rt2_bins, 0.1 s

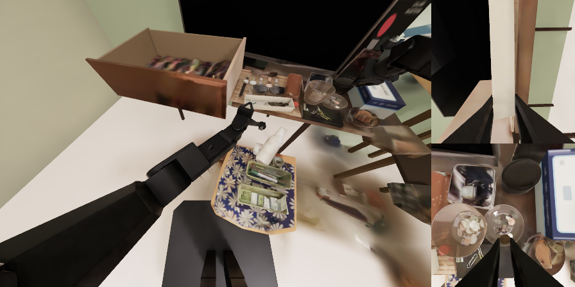R 692 -565 131, 45 -15 -88, -31 -95 0, 15. L 673 -139 21, 89 -46 -1, 0 0 -100, 30. Base. Camera 219 25 437, 51 0 -86, 0 -100 0

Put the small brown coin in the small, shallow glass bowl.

0 129 127 126 127 126 128 230 128 128 128 128 128 128 199 128 128 128
